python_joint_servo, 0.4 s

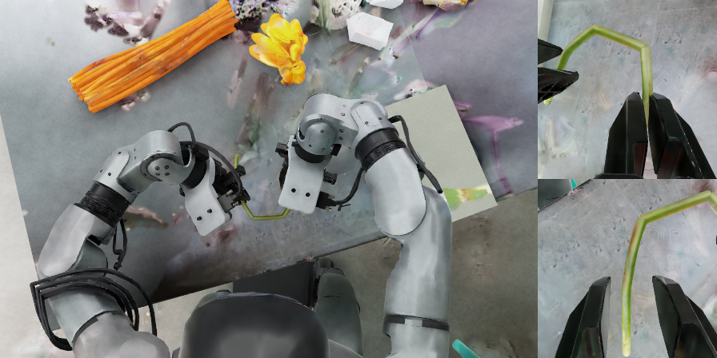R joints -97 -23 110 55 36 -59 77, 243 -33 73, -44 16 -88, 26 96 4, 28. L joints -56 49 -50 19 -3 -45 -73, 226 50 65, -26 -61 -75, -48 75 -45, 4. Camera 151 1 871, 13 1 -99, 4 -100 -1
right.servo_j([-1.699, -0.409, 1.915, 0.969, 0.628, -1.032, 1.351])
right.gripper.move(0.028)
left.servo_j([-0.971, 0.860, -0.874, 0.332, -0.047, -0.792, -1.271])
left.gripper.move(0.004)

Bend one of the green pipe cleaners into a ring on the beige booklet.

right.servo_j([-1.691, -0.572, 1.905, 0.807, 0.185, -1.063, 0.772])
right.gripper.move(0.030)
left.servo_j([-0.970, 0.859, -0.874, 0.332, -0.047, -0.791, -1.271])
left.gripper.move(0.000)
